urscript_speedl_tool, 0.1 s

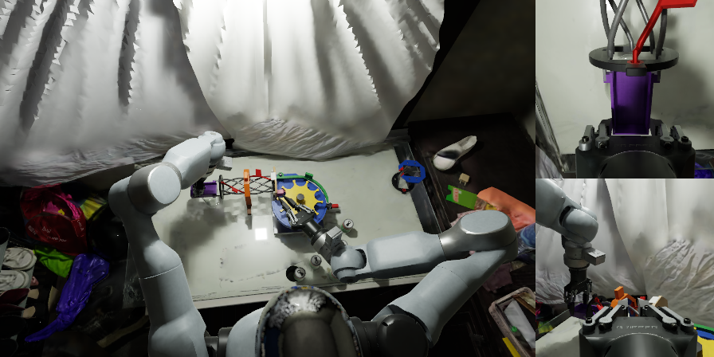R 45 959 427, -60 15 78, 80 16 58, 15. L -281 1101 525, -33 94 -2, 6 0 -100, 54. Camera 1230, 0 89 46, 100 0 0

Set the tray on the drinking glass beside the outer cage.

speedl(in_tool([0.000, 0.000, 0.000, 0.00, 0.00, 0.00]), a=5) # right
rq_move(218) # right
speedl(in_tool([0.014, 0.001, -0.003, 0.00, 0.00, 0.00]), a=5) # left
rq_move(223) # left
